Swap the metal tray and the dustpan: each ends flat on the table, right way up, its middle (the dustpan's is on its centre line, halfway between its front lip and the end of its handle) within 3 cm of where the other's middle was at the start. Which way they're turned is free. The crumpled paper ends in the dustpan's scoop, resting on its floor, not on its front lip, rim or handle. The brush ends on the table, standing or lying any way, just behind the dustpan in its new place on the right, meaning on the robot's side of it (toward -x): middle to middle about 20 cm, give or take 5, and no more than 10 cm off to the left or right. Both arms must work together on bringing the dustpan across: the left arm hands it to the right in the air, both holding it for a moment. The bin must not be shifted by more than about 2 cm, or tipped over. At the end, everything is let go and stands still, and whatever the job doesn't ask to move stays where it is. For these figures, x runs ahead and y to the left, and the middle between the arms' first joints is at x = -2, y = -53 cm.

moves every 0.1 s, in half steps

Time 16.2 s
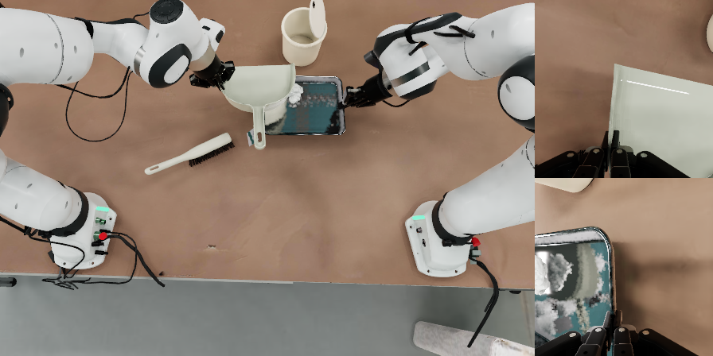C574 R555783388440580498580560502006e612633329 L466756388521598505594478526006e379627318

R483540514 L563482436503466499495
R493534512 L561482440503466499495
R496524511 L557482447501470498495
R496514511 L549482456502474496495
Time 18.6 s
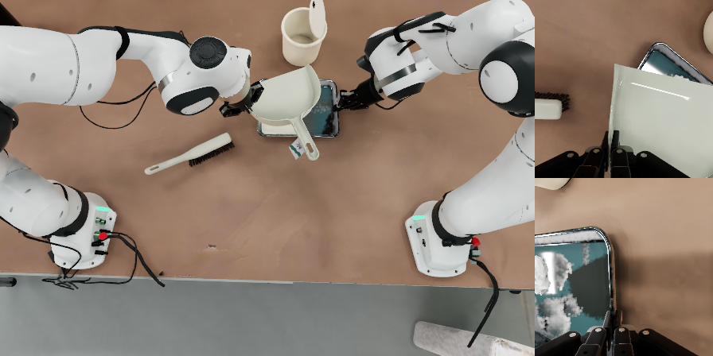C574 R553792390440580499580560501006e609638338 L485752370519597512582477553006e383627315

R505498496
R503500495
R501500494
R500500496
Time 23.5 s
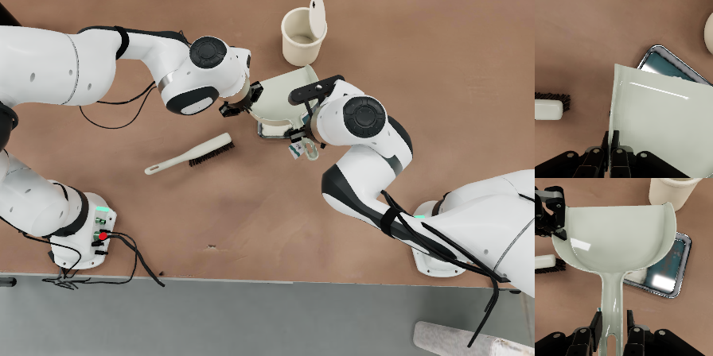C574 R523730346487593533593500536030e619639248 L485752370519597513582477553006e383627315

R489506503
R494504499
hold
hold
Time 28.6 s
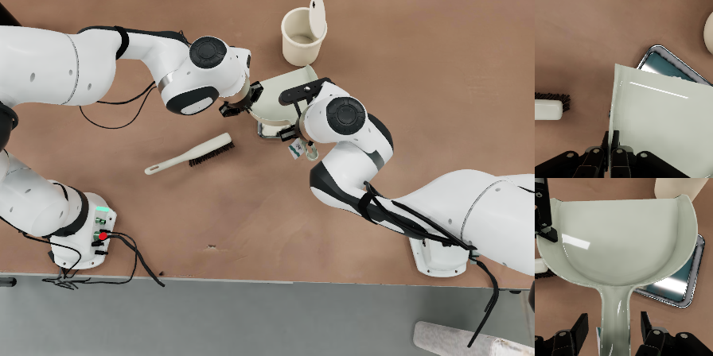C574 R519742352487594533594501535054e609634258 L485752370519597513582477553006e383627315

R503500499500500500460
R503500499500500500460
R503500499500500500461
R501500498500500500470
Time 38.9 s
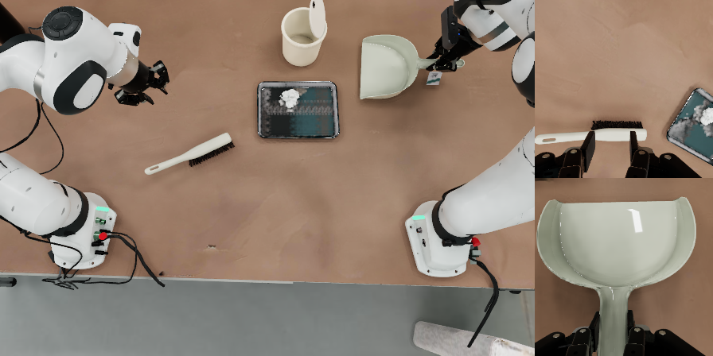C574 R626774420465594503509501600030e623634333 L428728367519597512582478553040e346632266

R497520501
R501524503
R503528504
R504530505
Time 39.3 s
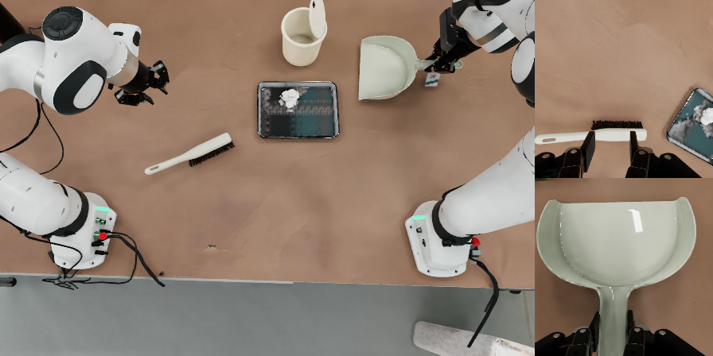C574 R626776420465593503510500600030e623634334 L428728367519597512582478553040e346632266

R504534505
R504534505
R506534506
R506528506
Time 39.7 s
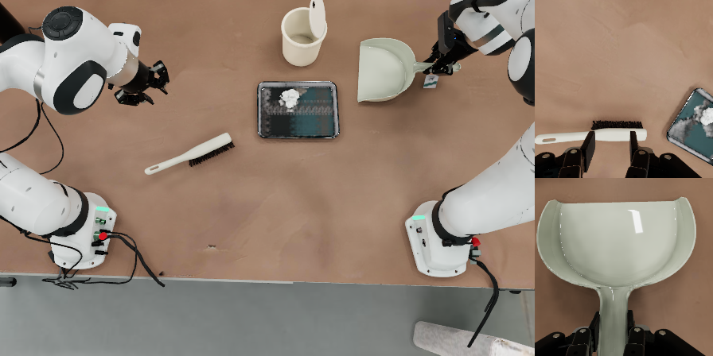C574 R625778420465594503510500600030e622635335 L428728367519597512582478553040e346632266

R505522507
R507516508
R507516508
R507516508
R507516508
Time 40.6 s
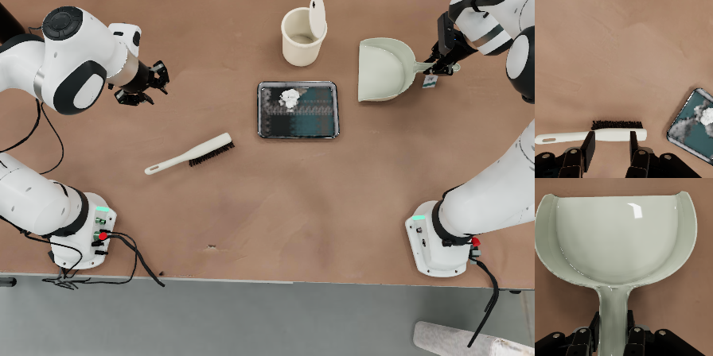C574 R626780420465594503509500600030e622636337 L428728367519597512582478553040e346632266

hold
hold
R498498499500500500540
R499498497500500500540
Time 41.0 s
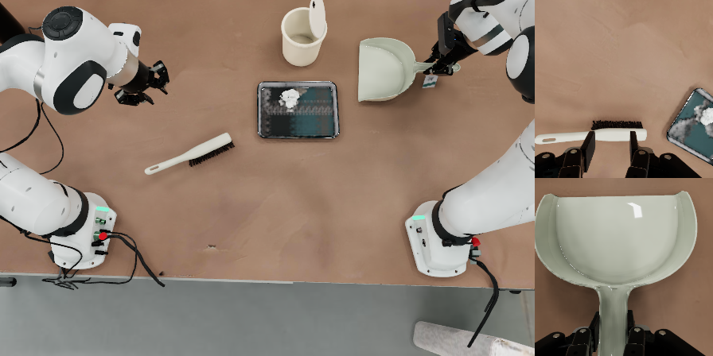C574 R626780420465594503509500600034e622636337 L428728367519597512582478553040e346632266

R499496497500500500540
R501492498500500500540
R508460498500498500540
R515428494500498500532
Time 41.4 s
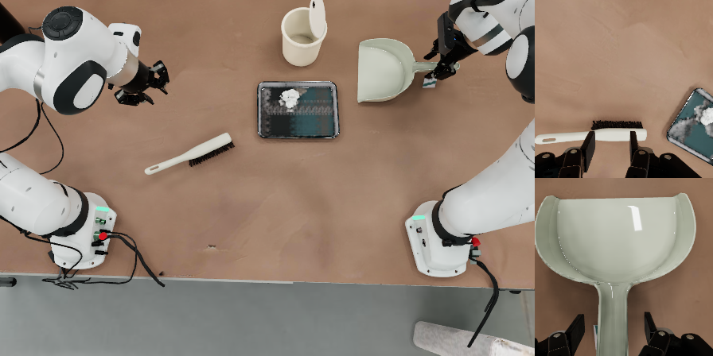C574 R627779421465594503508499600071e622635336 L428728367519597512582478553040e346632266

R484426487502488496522
R448432474502482496513
R419446464500478496500
R402466455499476493500
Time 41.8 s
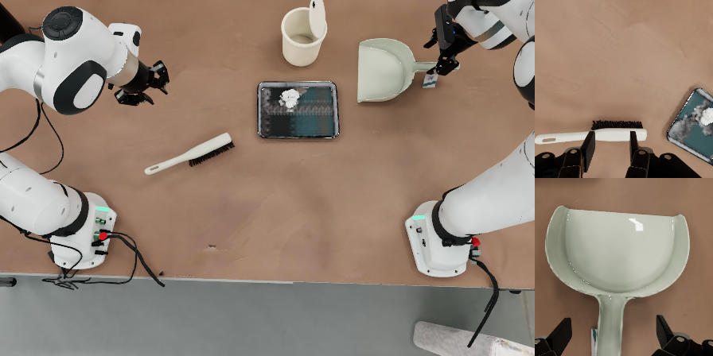C574 R621772421467594503498496600088e622633331 L428728367519597512582478553040e346632266

R398478453500476491500
R403484456501476489500
R409486459501476489500
R412486461501476489500
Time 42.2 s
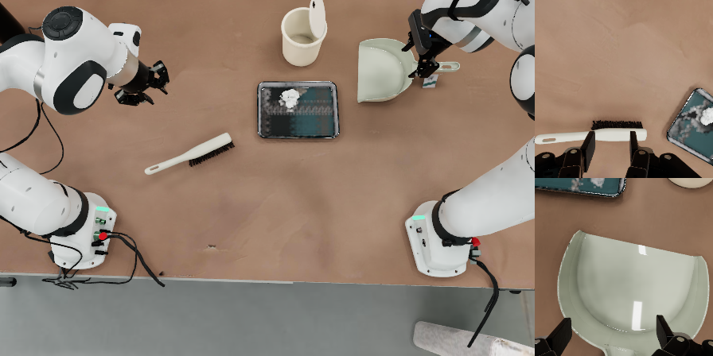C574 R605771418470595499484496599088e619631328 L428728367519597512582478553040e346632266

R415484464504476489500
R415484464504476489500
R415484464504476489500
R416484465504476489500
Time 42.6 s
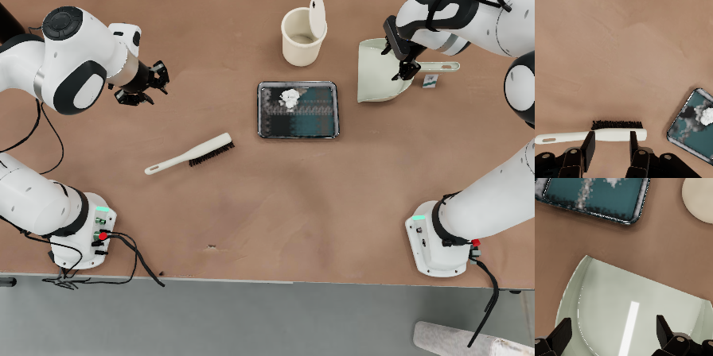C574 R590771415474597497470495595088e616631327 L428728367519597512582478553040e346632266

R418486466504476489500
R417486468506476489500
R418486471507478488500
R417486472507478488500
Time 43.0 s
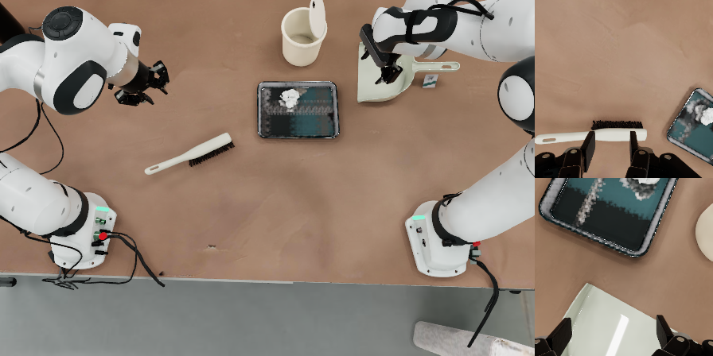C574 R576771411478598496457494590088e612631326 L428728367519597512582478553040e346632266

R416486474507476488500
R416486479504476489500
R416488483504476489500
R416492486505476487500
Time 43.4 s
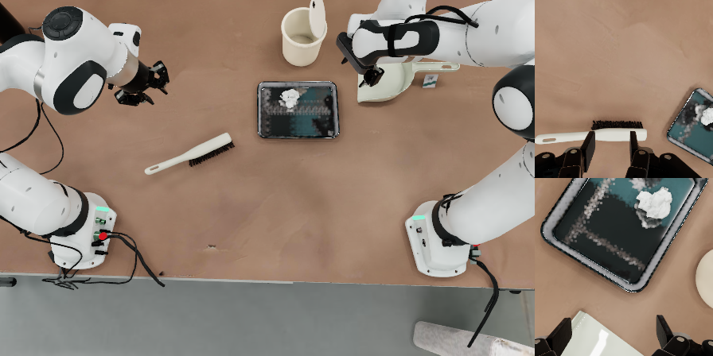C574 R561770407483598496444494583088e609631325 L428728367519597512582478553040e346632266

R416496486505478487500
R416498486503478486500
R414500487503476486500
R415498488503476486500
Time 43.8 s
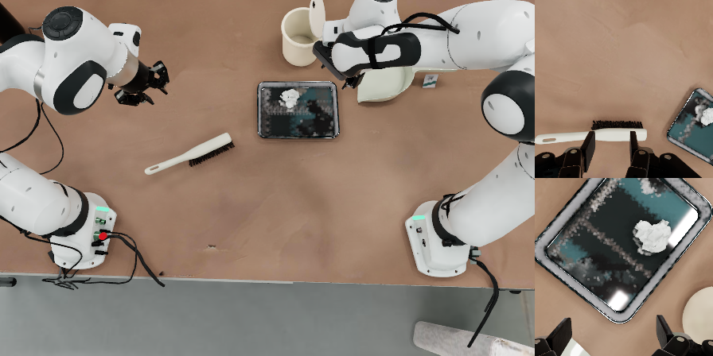C574 R547770405487599497433494574088e604633326 L428728367519597512582478553040e346632266

R416498486503476486500
R416498486503476486500
R418498487503478486500
R417502489503476486500
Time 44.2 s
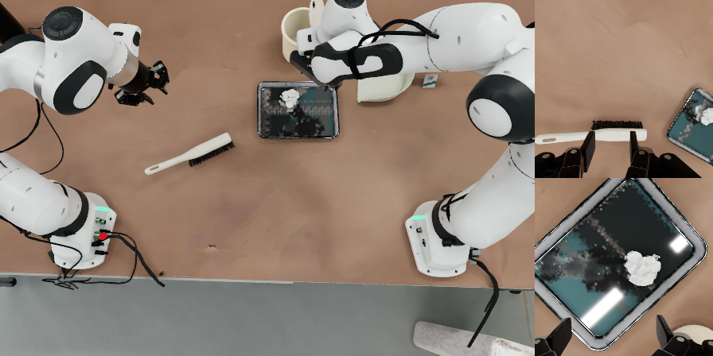C574 R533770402491600498423494564088e599635327 L428728367519597512582478553040e346632266

R421504491503478486500
R429506493503480486500
R450506500503486486500
R464510503503490486500e462522507
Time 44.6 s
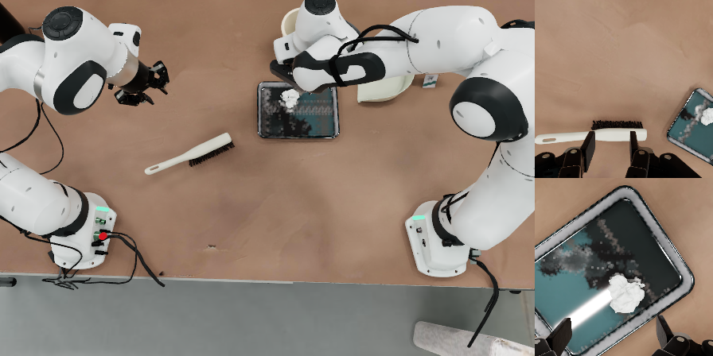C574 R521772399494600498416496555088e593639330 L428728367519597512582478553040e346632266

R475514504502492488500
R481514505502492488500
R485514506504494489500
R492510507504494489500
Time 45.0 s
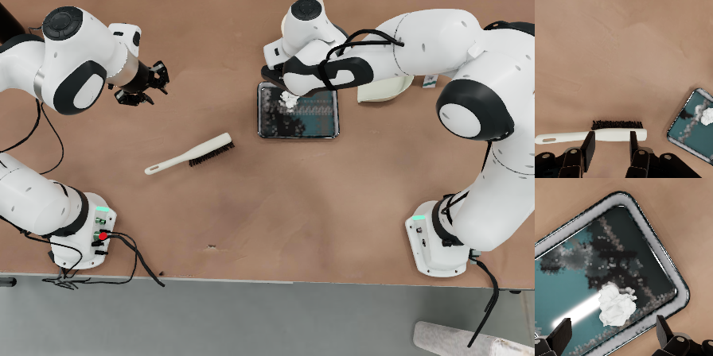C574 R516775398496600498414498551088e589642331 L428728367519597512582478553040e346632266

R495506509503496490500
R500500509503496490500
R504502509505498491500
R509504509505498491500
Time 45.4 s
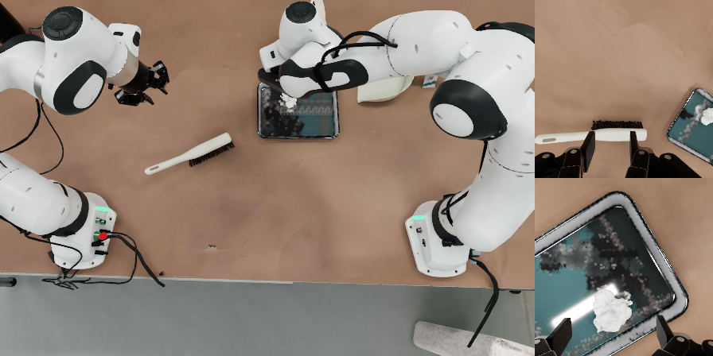C574 R514777398497600498413498549088e587643332 L428728367519597512582478553040e346632266

R510506508505500491500
R510502510504500493500
R509498512504502493500
R508494511504502493500
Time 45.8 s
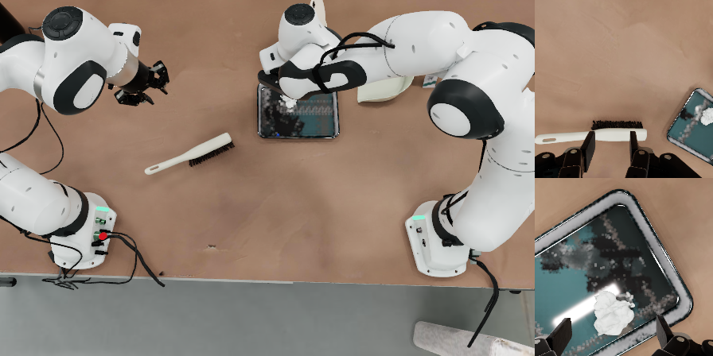C574 R514779398498600498413499549088e587644333 L428728367519597512582478553040e346632266

R508490511506500494500
R508490511506500494500
R509490509506500494500
R508490507503502495500
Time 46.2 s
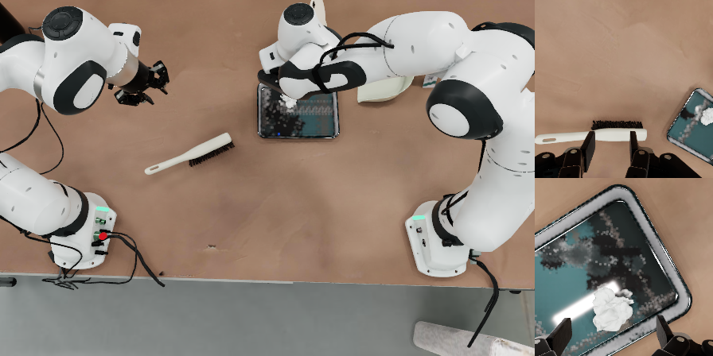C574 R515779399499600499412499548088e586644333 L428728367519597512582478553040e346632266

R505492503
R505494498
R505496498
R504496497
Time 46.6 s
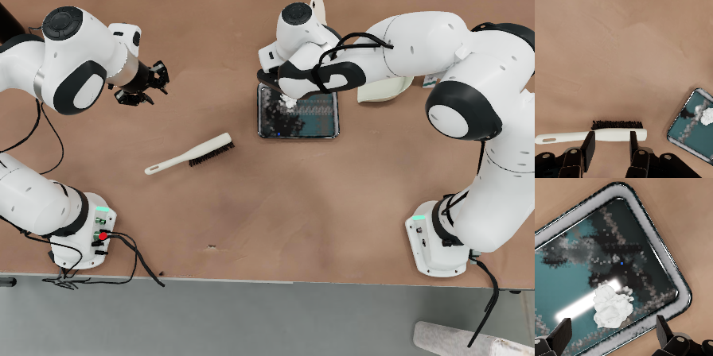C574 R515778399500600500413500549088e586644332 L428728367519597512582478553040e346632266

R504496497
R501496498
hold
hold
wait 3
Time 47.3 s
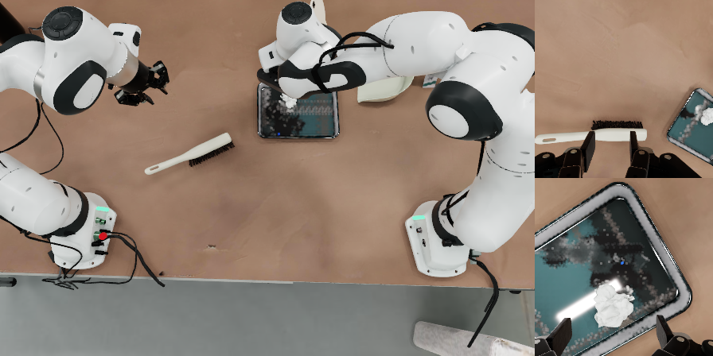C574 R515778400500600500413501549088e586644332 L428728367519597512582478553040e346632266

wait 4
R504526497
R506546497
R506560497
R504564502
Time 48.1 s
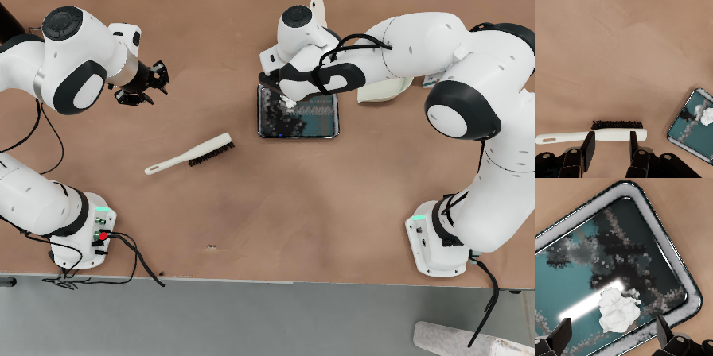C574 R517781398502600498413502549088e586645333 L428728367519597512582478553040e346632266

R499562506
R497548510
R493540512
R493536512
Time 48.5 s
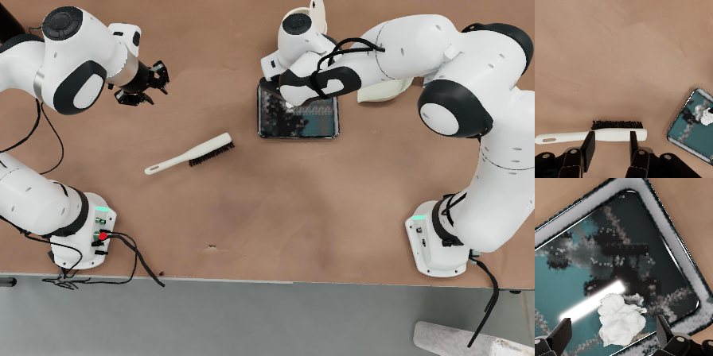C574 R517787397502600498413503549088e584647334 L428728367519597512582478553040e346632266

R493534512
R493536512
R493536512
R492536514
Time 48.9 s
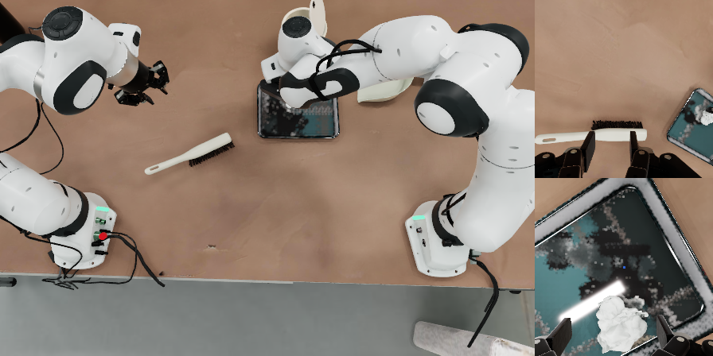C574 R518789397502600498413503549088e583648335 L428728367519597512582478553040e346632266

R492532514
R492526514
R491520513
R490516515
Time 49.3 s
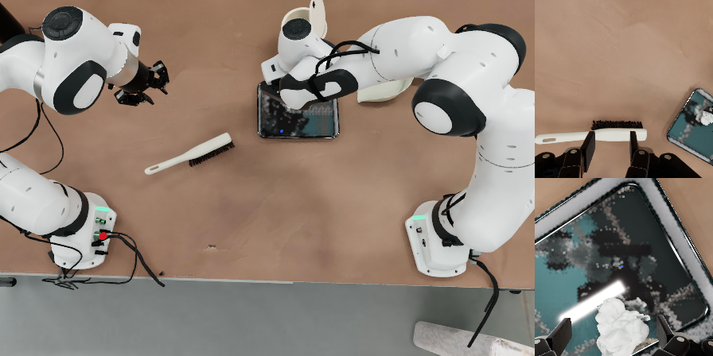C574 R518791397502600498413502549088e582649336 L428728367519597512582478553040e346632266

R490516515
R493514512
R495512509
R496506507
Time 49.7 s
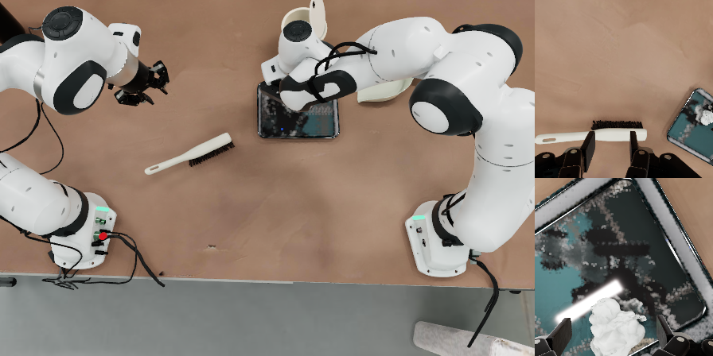C574 R517793398500600499413501549088e582650337 L428728367519597512582478553040e346632266

R497502505
R498498504
hold
hold
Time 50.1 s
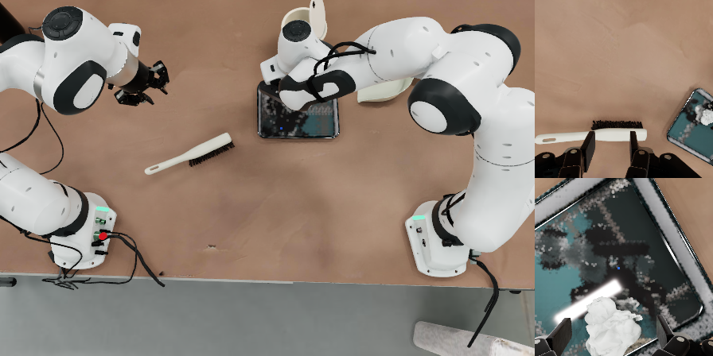C574 R516793399500600500413500549088e581651337 L428728367519597512582478553040e346632266

hold
hold
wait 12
R502500496500500500460 L500500500500500500494
R502500496500500500460 L500500500500500500494
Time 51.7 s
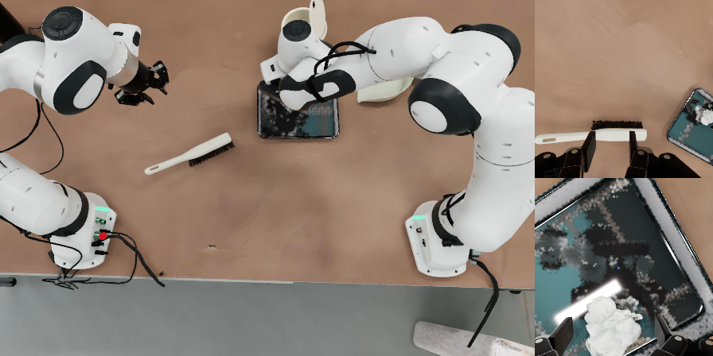C574 R516793399500600500413500549081e581651337 L428728367519597512582478553037e346632266

R502500496500500500460 L500500500500500500495
R501498498500500500460
R501498498500500500460
R500498500500500500460
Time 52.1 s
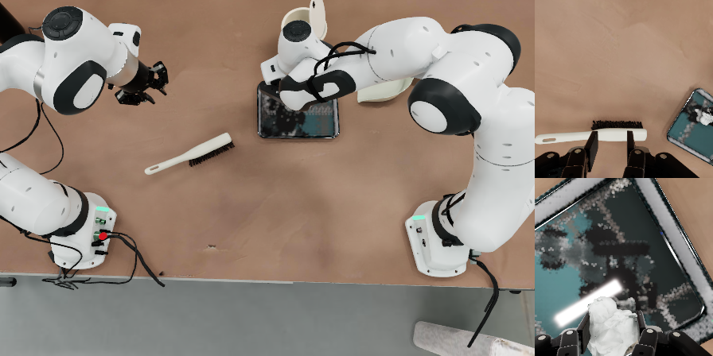C574 R517793399500600500413500549050e581651337 L428728367519597512582478553034e346632266

R500498500500500500460
R500498500500500500460
R500498500500500500460
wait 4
R500468500
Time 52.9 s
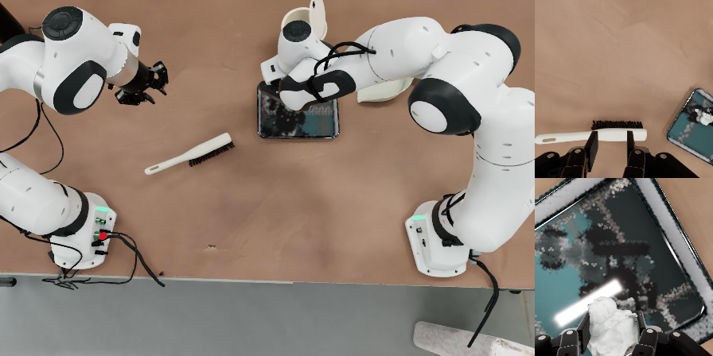C574 R517793399500600500413500549050e582650337 L428728367519597512582478553034e346632266

R501438498
R501432498
R529434505500508500490
R557448509500514500490
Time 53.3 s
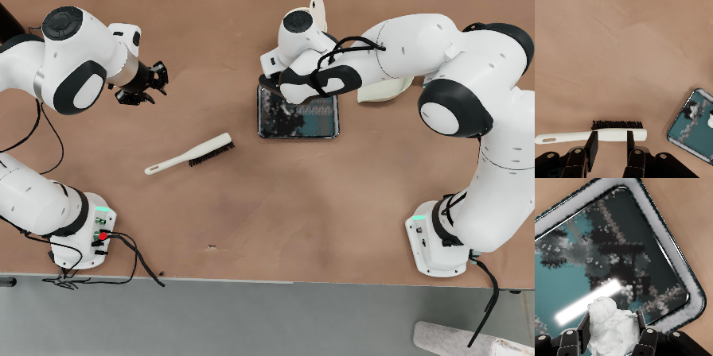C574 R517784400500600500413500550050e585646334 L428728367519597512582478553034e346632266

R577462510500520500490
R593476510500524500490 L515514506500504496500
R596484508500528500490 L530526512501510494500
R595490507499530502490 L542538514500514491500
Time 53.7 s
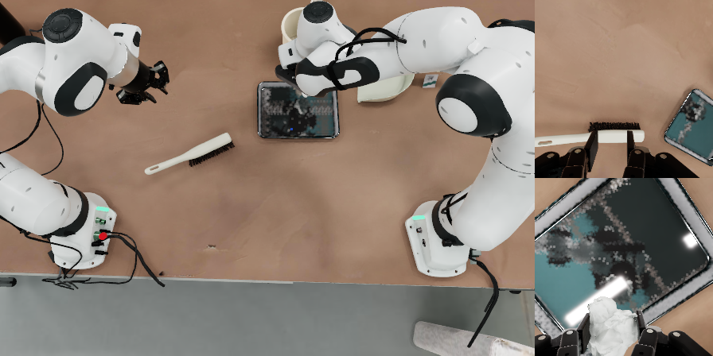C574 R531781403502600500418502558049e591641332 L429729368520597514582475552034e346632267

R592492507501532503490 L560554519500520488500
R589494508502532505490 L573566524499524486500
R586494509502532505490 L579572527499526486500
R586494509502532505490 L581578531498526487500
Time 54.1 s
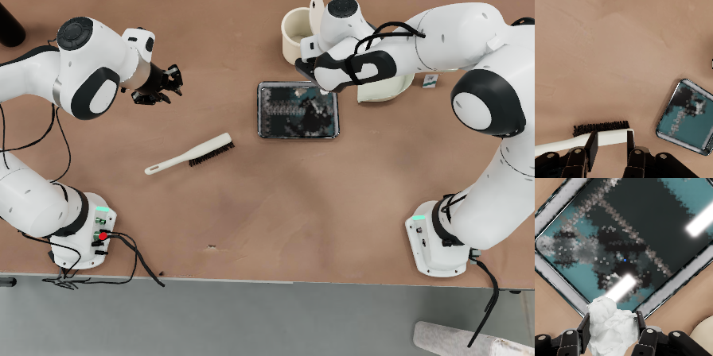C574 R546780405503600499427503568049e596638331 L438736371528595514585468543034e349628277

R588492510503532504490 L583578532498526487500
R586492511504532505490 L584576535501526487500
R585494512503532506490 L588574539501526487500
R585494515503534506490 L589574542501526487500
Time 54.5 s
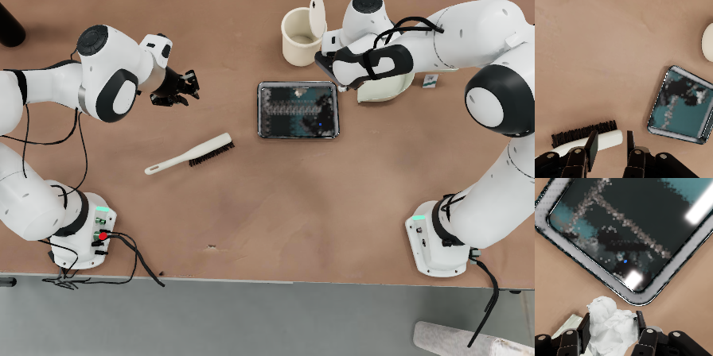C574 R560779407503600498436503577049e601636330 L448745374537592512586462533034e357624293

R584494517503534506490 L588576544502526488500
R583494523504534505490 L589578547502526488500
R581494527504532505490 L588578548504526489500
R580494528504532505490 L588578548506526489500
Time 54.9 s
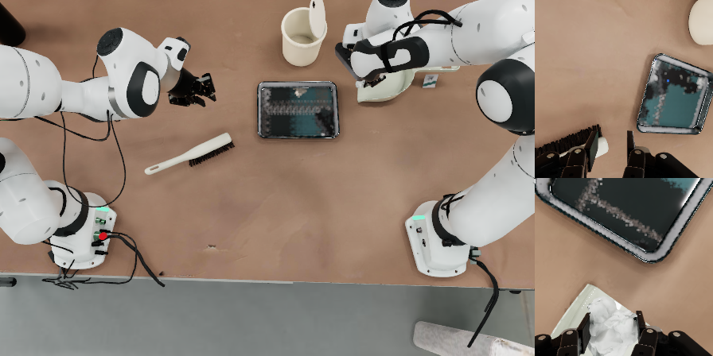C574 R575779410503600498448503585049e606634329 L458754378545589507586455522034e370624306

R579494535504532505490 L588578551507526488500
R578496541504532505490 L590580552507526488500
R576496544504532505490 L589580549507526488500
R572500547504532505490 L590580543505524487500
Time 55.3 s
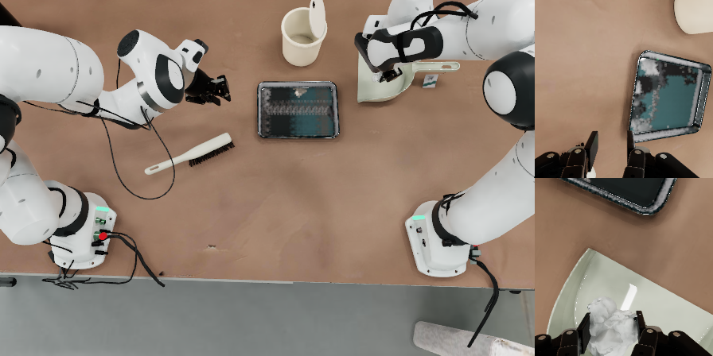C574 R588778414502600498459503591049e609634330 L468764383550586505586450511034e384628316

R564504549504530505490 L588576539505522487500
R552506551505528503490 L579568535502518488500
R534508546505522503490 L566554530501514489500
R517522539504516502490e500518532 L556548522500510491500
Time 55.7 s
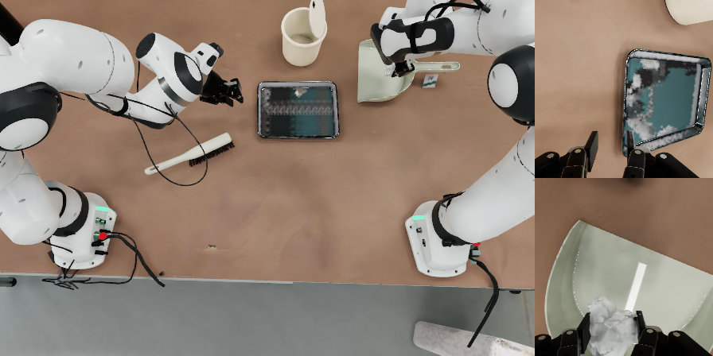C574 R598777418501600499469502595049e612634331 L476773386553585502585447504034e394633324

R505534532504512502490e495522538 L548540517499506493500
R500540530504510502490 L544536511499506493500
R498542529504508502490 L539532508499504493500
R496538528504508502490 L536528509499504493500
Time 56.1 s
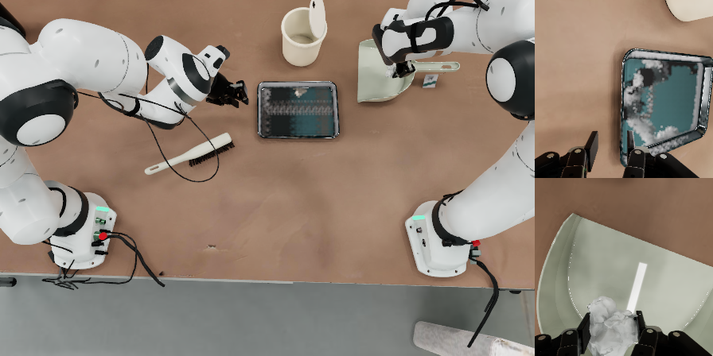C574 R599781419501600498471502596049e612635334 L480777387554584501584446502034e398636327

R494534527504508502490 L532526508499502493500
R493528528504508502490 L529522509499502493500
R492528527504508502490 L529522509500502496500
R492530527504506502490 L529524509
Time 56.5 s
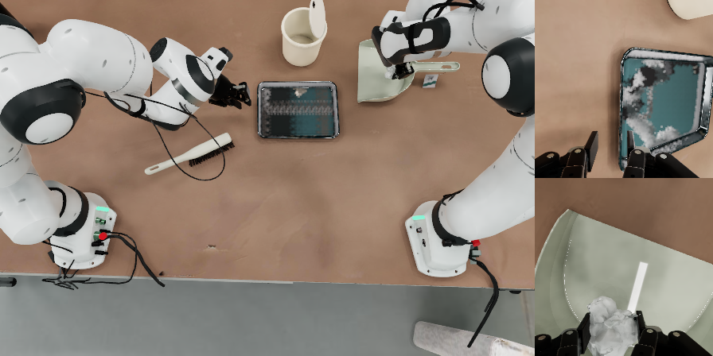C574 R600783420502600498471502596049e611636336 L482779387554584501584446502034e400638328

R491526525504506502490 L526520507e511520529
R491522525504506502490 L521516507e508516527
R491518525505506503490 L518512510
R491514525505508503490 L514510512
